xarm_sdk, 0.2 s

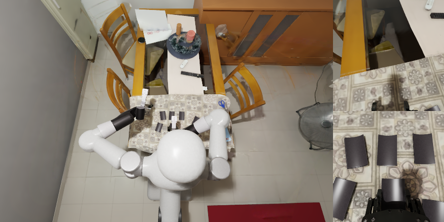R 306 0 26, 56 -1 -83, -2 -100 0, 49. L 477 224 105, 58 -6 -81, -10 -100 0, 60. Camera 40 51 1278, 31 1 -95, 5 -100 1
right.set_servo_cartesian([306.4, 0.1, 26.2, -179.9, -34.1, -1.1])
right.set_gripper_position(601)
left.set_servo_cartesian([477.1, 223.7, 104.8, -180.0, -35.6, -5.7])
left.set_gripper_position(731)

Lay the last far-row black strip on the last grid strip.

right.set_servo_cartesian([305.5, 1.3, 21.8, -179.9, -34.0, -1.0])
right.set_gripper_position(760)
left.set_servo_cartesian([477.0, 223.4, 104.8, -180.0, -35.6, -5.7])
left.set_gripper_position(736)
